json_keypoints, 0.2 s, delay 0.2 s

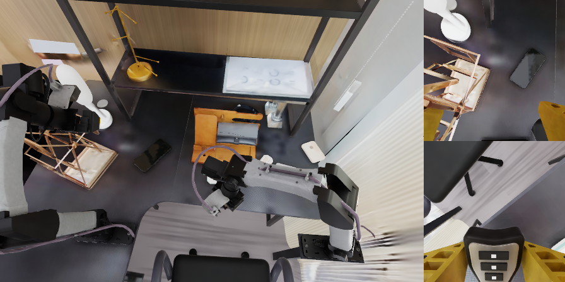R 130 -24 57, -14 9 -99, 69 72 -3, 48. L 268 442 310, 46 -1 -89, 0 -100 1, 94. Camera -87 14 842, 51 3 -86, 6 -100 0
{"right": {"points": [146.1, -35.5, 175.4, 106.2, -48.8, 58.0, 152.9, 0.4, 56.2]}, "left": {"points": [213.1, 443.1, 416.4, 268.1, 384.5, 310.6, 268.2, 498.5, 309.0]}}

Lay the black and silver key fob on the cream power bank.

{"right": {"points": [178.1, -177.0, 218.7, 143.8, -173.5, 100.5, 191.1, -145.7, 100.3]}, "left": {"points": [213.1, 443.1, 416.5, 268.1, 384.5, 310.7, 268.2, 498.5, 309.1]}}
